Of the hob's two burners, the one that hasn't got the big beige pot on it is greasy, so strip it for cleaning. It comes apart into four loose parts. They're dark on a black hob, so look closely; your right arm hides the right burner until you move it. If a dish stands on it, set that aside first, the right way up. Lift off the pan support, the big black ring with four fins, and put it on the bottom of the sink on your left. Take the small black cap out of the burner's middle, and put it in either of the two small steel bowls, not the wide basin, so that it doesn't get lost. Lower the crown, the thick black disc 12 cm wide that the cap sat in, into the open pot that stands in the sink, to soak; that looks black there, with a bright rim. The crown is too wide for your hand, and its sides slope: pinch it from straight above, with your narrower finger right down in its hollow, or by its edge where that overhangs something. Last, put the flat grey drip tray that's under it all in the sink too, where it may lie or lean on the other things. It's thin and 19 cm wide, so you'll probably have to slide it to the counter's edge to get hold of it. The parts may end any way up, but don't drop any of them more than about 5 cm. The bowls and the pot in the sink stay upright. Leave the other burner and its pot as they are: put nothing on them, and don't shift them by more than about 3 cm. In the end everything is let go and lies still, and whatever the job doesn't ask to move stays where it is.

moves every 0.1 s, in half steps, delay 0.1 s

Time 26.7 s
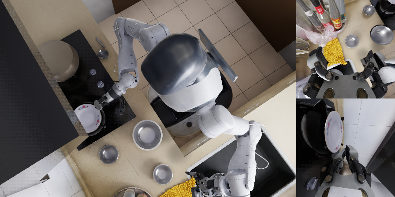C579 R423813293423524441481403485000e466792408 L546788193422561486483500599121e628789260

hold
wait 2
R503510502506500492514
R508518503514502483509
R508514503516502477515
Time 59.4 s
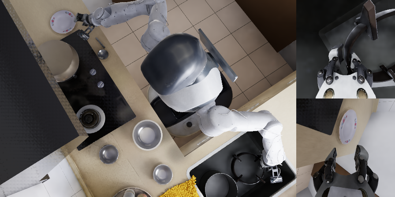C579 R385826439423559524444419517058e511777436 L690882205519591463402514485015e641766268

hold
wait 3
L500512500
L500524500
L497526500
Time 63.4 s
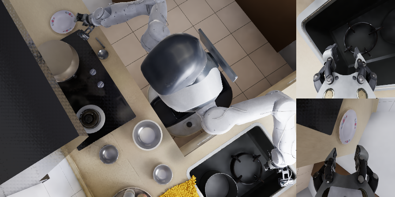C579 R385826439423559524444419517058e511777436 L681841208518592464402513484049e643737287

L492470497e494482511
L498494499
hold
hold
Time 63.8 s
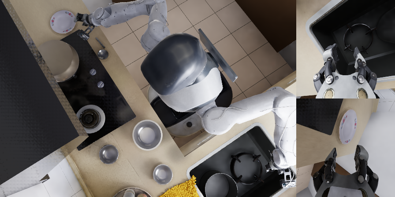C579 R385826439423559524444419517058e511777436 L679835207518591464402514485049e641733290

hold
R499496494498498499500e499496502
R498486473497498498500e492486507
R499472443498494493500e483472512
R504464411499488489500e472460516
R513464386500484484500e465452518
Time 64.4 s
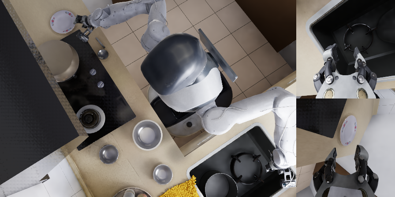C579 R385823431425562521441422518058e509774437 L679835207518591464402514485049e641733290

R531472364500478477500e458448515
R551484352504474472500e452448513
R571494352508470468500e448450508
R588504358509466466500e449454503
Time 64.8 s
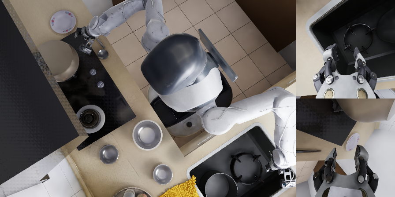C579 R394819405435575512425434509058e501764440 L679835207518591464402514485049e641733290

R595508379512468469500e452460500
R594512403512470471500e457468497
R577510431512474479500e467478497
R548506461507484488500e480486497
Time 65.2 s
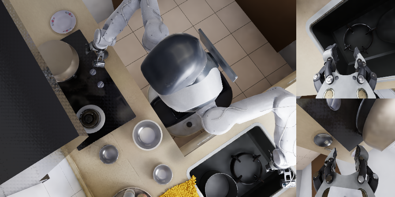C579 R412820382451587506413452489058e492757440 L679835207518591464402514485049e641733290

R521504483502492494500e491494498
R505502497
hold
hold
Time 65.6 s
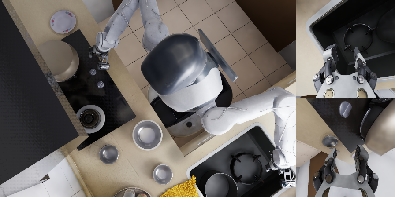C579 R416821379454589505412455483058e490756439 L679835207518591464402514485049e641733290

hold
R500504497e493498499
R497508490498502496500e481496495
R493516479496502492500e465494490
R486522469494502488500e447490484
R482526455492504484500e432488477
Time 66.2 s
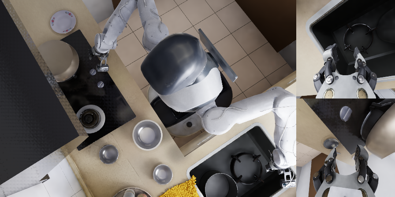C579 R416823376458591503410459485058e485755438 L679835207518591464402514485049e641733290

R478528444491504483500e419484467
R473526433491506483500e412482456
R472526425492508481500e406480444
R474524413493510479500e404478432
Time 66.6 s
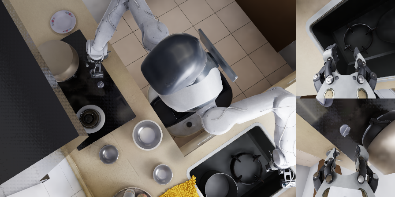C579 R412828364471596498405471493058e470752431 L679835207518591464402514485049e641733290

R476522405493512479500e403476419
R470512395492512484500e409472408
R465502386493514487500e418470397
R470498380494516488500e424470387
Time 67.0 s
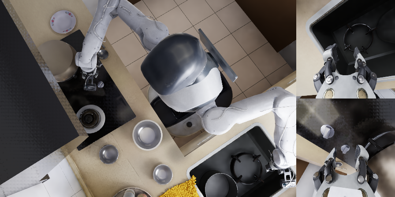C579 R408833345486599494401487505058e451747414 L679835207518591464402514485049e641733290

R475494373496518492500e434472380
R479490369497518495500e448472375
R485488366497516495500e461474375
R490484370495516496500e473476379
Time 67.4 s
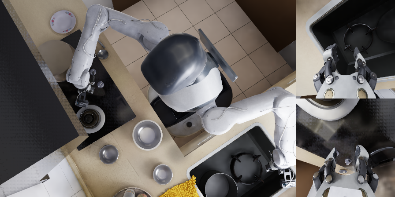C579 R405833320494600492402496520058e439742391 L679835207518591464402514485049e641733290

R496480372496516499500e485478386
R501480382497514500500e494480394
R507480391494512501500e502482407
R507482407496510502500e506486421
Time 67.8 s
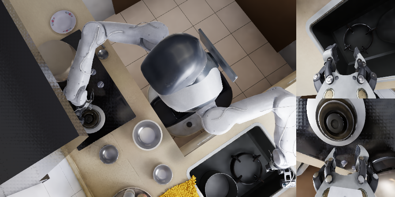C579 R406831295496599490405500532058e436738370 L679835207518591464402514485049e641733290

R505480425496508502500e508488438
R504484442496506502500e507490455
R500488467e505492474
R496490486e503494490
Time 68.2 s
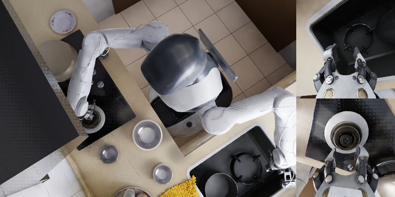C579 R409829282496599488407501537058e437737358 L679835207518591464402514485049e641733290

R494492495
R491492498
R492492497
R494492498
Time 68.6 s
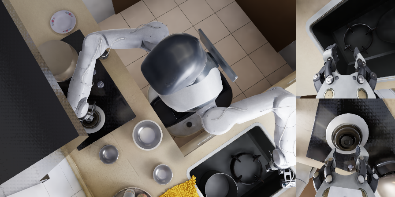C579 R409829281496599488407501537058e438737357 L679835207518591464402514485049e641733290

R494492498
R496494499
hold
hold
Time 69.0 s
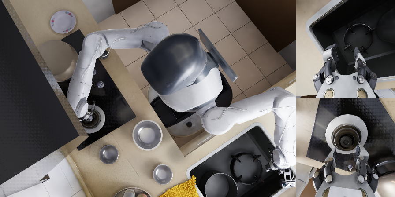C579 R408828281495599487407500537058e438737357 L679835207518591464402514485049e641733290

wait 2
R498520499
R498542496
R501552498
R506552502
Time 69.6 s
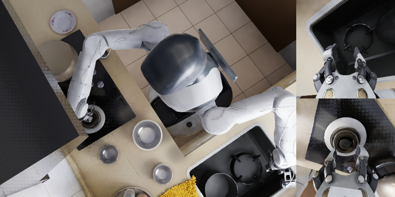C579 R407831280494599486407500538058e438738356 L679835207518591464402514485049e641733290

R506538502
R508530503
R506526502
R505526504
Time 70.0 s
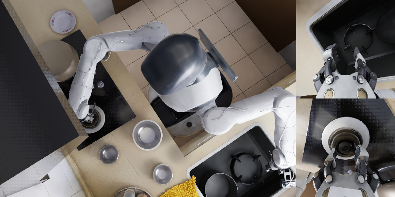C579 R407836279494599487407500538058e438741354 L679835207518591464402514485049e641733290

R506520505501500498475
R506514505501500498475
R508510503501500498485
R508510503501500498491
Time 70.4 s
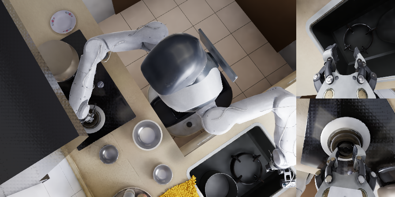C579 R406838280494599486407500538043e438742354 L679835207518591464402514485049e641733290

R506510505501500498491
R505510504501500498491
R505482504
R505454504
R500424500
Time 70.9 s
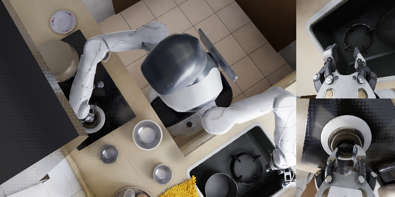C579 R408837281496599488407500538043e438741354 L679835207518591464402514485049e641733290

R489404491
R491436493
R492470494
R496488499
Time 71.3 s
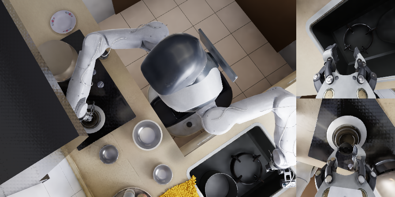C579 R408826280495599488407500537043e438736356 L679835207518591464402514485049e641733290

R494488498
R494488498
R496492499
R496494499
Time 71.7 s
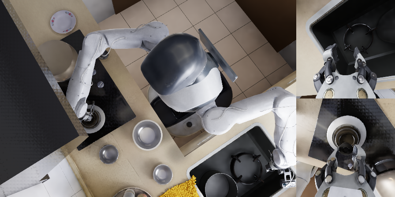C579 R408825280495599487407500538043e438735356 L679835207518591464402514485049e641733290

hold
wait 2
R506500482499500502490e503500490
R524500440493498502490e508500463
R555500385486496504490e520500429
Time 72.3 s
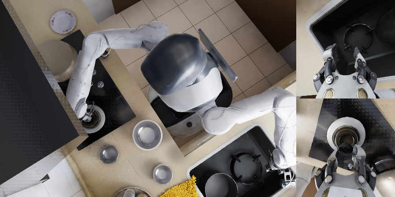C579 R408824277494599486408500538043e439735354 L679835207518591464402514485049e641733290

R583504349484494508490e533504404
R610510334484494508490e545510388
R627512335482492506490e555514388
R631512353483492505490e559516402
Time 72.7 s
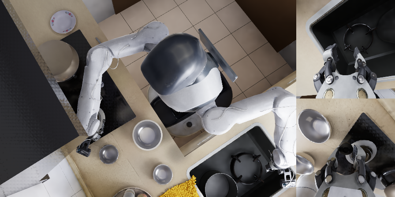C579 R423822247488596473407499537043e445735337 L679835207518591464402514485049e641733290

R615512389488494503490e553514422
R580512433493496502490e537512450
R537512476e516508480
R511510496
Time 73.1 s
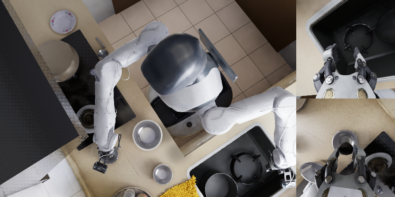C579 R441822228487593465406500534043e454736324 L679835207518591464402514485049e641733290

R503510500
R504510501
R508512503
R508512503
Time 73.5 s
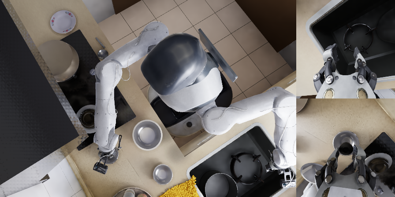C579 R441822227486592464406499535043e454736323 L679835207518591464402514485049e641733290

R506508502
R502504501
hold
hold
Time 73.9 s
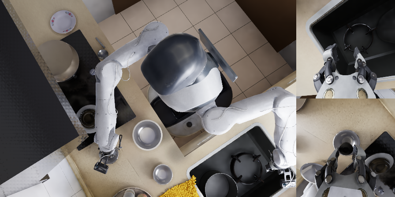C579 R442823227487593465406500535043e454737323 L679835207518591464402514485049e641733290

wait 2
R501522498
R500542497
R500554500
R498554499
R498550499500500500495
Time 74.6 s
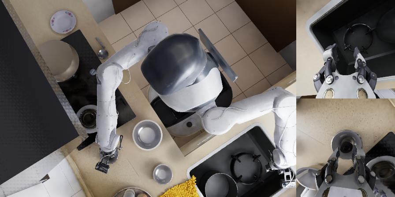C579 R442831227487593465406500535036e455742322 L679835207518591464402514485049e641733290

R500548500
R500528500500500500523
R500510500500500500523
R497500498500500500514
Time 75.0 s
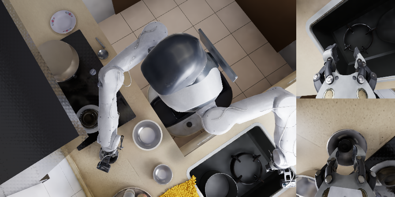C579 R442839227487593465406500535048e456746320 L679835207518591464402514485049e641733290

hold
hold
hold
hold
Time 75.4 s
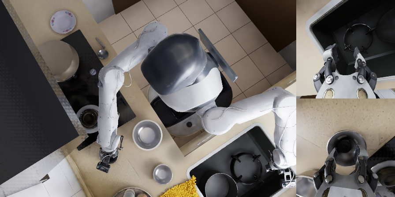C579 R442839227487593465406500535056e456746320 L679835207518591464402514485049e641733290

R499480502
R499462502
R495442496499500502511
R491434495499500502511
R492436497499500502520
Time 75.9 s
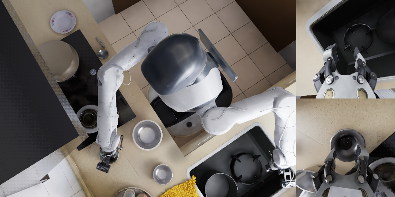C579 R443833227488593466406500534062e455743321 L679835207518591464402514485049e641733290

R491438495496500502515
R492458497496500502509
R492478497
R496490499
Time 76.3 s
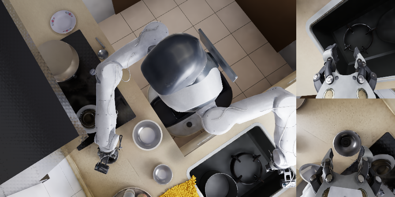C579 R442825227488593465406500533080e455738323 L679835207518591464402514485049e641733290

R496490499
R494490498
R494488498
R494492498
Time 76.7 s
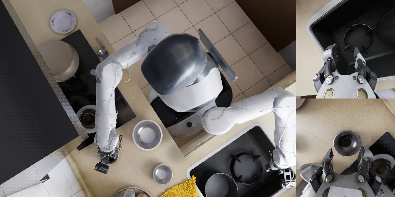C579 R442825227488593465406500533080e455738323 L679835207518591464402514485049e641733290

R496496499
hold
hold
R489498507503498500500e498500503
R461502528504494501500e484502518
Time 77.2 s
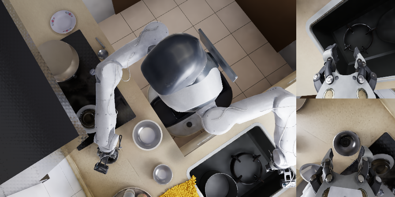C579 R442824227488593465406500533080e454737324 L679835207518591464402514485049e641733290

R419506558508488503500e466504540
R386514596515484504500e454506558
R369522631520482503500e450510573
R364526657526480503500e451512581
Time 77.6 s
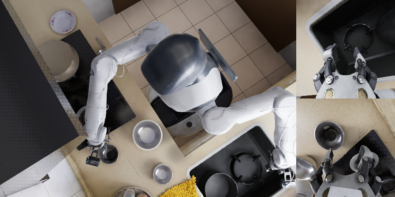C579 R425825241489595471402495521080e448738332 L679835207518591464402514485049e641733290

R371530674530482503500e457514581
R389532670529486502500e466516575
R418528644526490500500e475514561
R453522595517494498500e486512537
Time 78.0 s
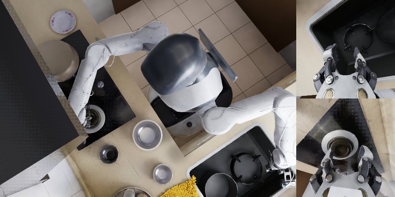C579 R400828273489599488401489505080e440739346 L679835207518591464402514485049e641733290

R485516539507498498500e495508516
R501514511
R508512503
R508512503
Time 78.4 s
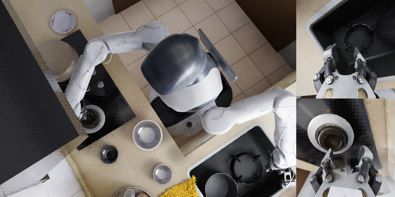C579 R395829281489599493401489504080e439740350 L679835207518591464402514485049e641733290

R506512502
R506510502
R504508501
R503504500
R503504500
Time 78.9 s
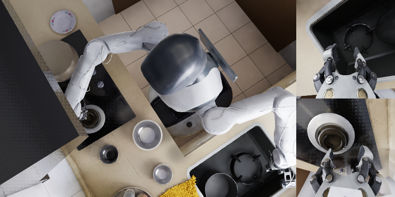C579 R396830282489599493401490503080e439740350 L679835207518591464402514485049e641733290

hold
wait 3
R499528502
R498556503
R502556507
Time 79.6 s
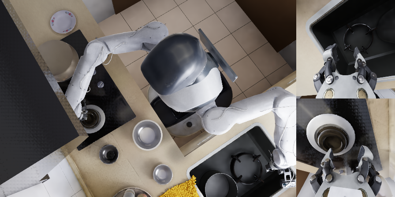C579 R396833281489599493401489503080e439742350 L679835207518591464402514485049e641733290

R502540504
R524518511502500501500
R549506526504498501500
R562496531506494499500
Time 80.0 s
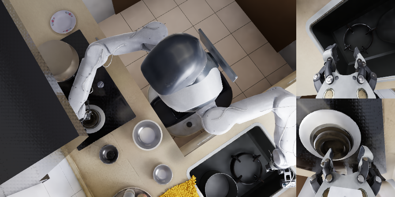C579 R400841283489599494401490503080e439745350 L679835207518591464402514485049e641733290

R560490534507494501500
R562492534507494501500
R535490520
R535490520502498501500
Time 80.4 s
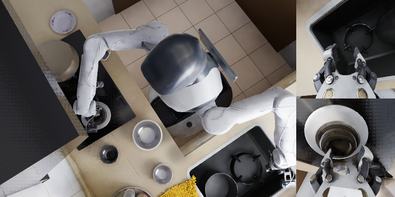C579 R413841289490600499400490499080e437740356 L679835207518591464402514485049e641733290

R547490527503498502500
R564494532506494499500
R537494521
R535492520504496501500
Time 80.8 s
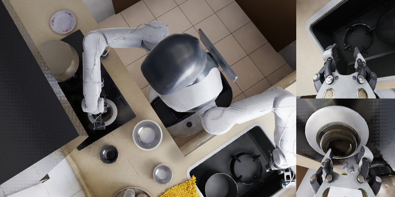C579 R423841294490600501401490496080e437738360 L679835207518591464402514485049e641733290

R547490527505496504500
R564492532506494502500
R537494521
R535494520503498500500
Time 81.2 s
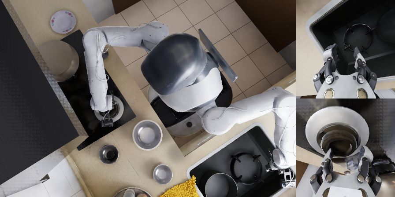C579 R434841299489599505401490493080e437736362 L679835207518591464402514485049e641733290

R549492526504498501500
R564494532507494501500
R538494520504496501500
R538494520504498501500
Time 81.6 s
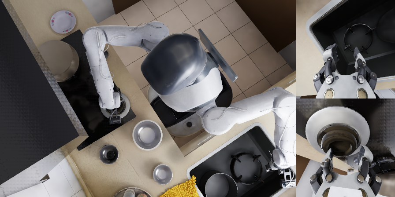C579 R444841304489599508401490490080e437735363 L679835207518591464402514485049e641733290

R550492524506498502500
R566494532509494502500
R541496519504496501500
R541496519504496501500
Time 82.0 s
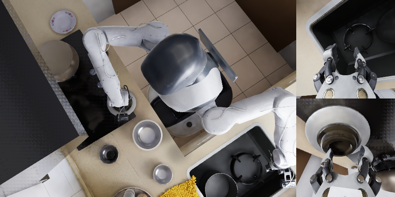C579 R454841309489599512401490488080e437734361 L679835207518591464402514485049e641733290

R550496524506496502500
R566496532509494502500
R542498521504496501500
R545500520506496499500
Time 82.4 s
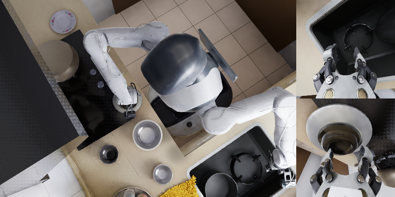C579 R464840314487598516402489485080e438734358 L679835207518591464402514485049e641733290

R556502526507498501500
R572504534508494499500
R548502523506494499500
R541502519506496499500
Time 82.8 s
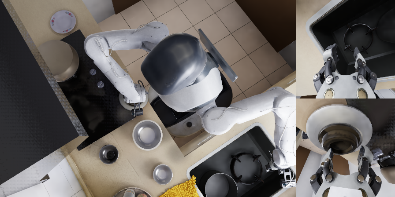C579 R474841318486597519402489483080e439735353 L679835207518591464402514485049e641733290

R542502521504498501500
R524496511
R496488499
R482450491
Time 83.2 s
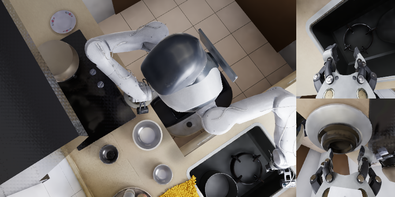C579 R480841321486597522402490481080e440735350 L679835207518591464402514485049e641733290

R480414490e511424529
R486438489e511440519
R486476492
R493494499
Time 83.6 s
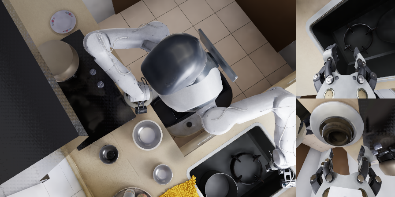C579 R478830320486597522402490481080e441727353 L679835207518591464402514485049e641733290

R496496499
R496498499
hold
hold
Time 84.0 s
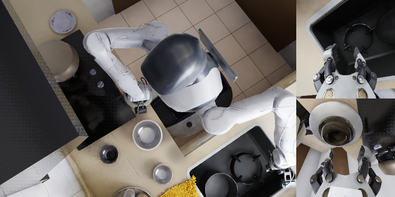C579 R477830320485597521402489481080e441726354 L679835207518591464402514485049e641733290

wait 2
R500500503501502498500e499502504
R500504510502506494500e492508519
R501508521503510487500e485518542
R506512535503516480500e481530564
R511516547503522474500e480540584
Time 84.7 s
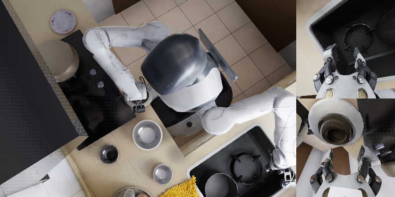C579 R477830322492597522401495485080e439728360 L679835207518591464402514485049e641733290

R520520556503526470500e485548600
R526520561503528467500e493552612
R532520566503530464500e506554622
R538518568501534463500e518554629
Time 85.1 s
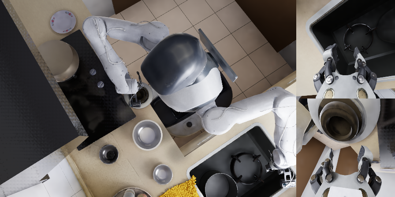C579 R480833332515596523401515502080e438736379 L679835207518591464402514485049e641733290

R544516567498534463500e533552630
R549512561498534463500e546548625
R551510555497534465500e557544616
R552506551498532468500e564536606
